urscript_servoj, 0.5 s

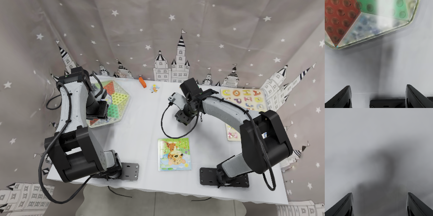R joints 31 88 52 -37 -8 -25, 256 -48 59, 17 27 -95, 84 -54 0, 54. L joints 21 76 61 -76 0 21, 189 306 131, -2 0 -100, 0 -100 0, 55. Camera -120 20 827, 47 3 -88, 6 -100 0
servoj([0.5393, 1.5350, 0.8999, -0.6422, -0.1423, -0.4321]) # right
rq_move(114) # right
servoj([0.3740, 1.3195, 1.0694, -1.3349, -0.0044, 0.3747]) # left
rq_move(112) # left

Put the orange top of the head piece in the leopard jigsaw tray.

servoj([0.3005, 1.8318, 1.0232, -0.0504, -0.1383, -0.1592]) # right
rq_move(126) # right
rq_move(113) # left
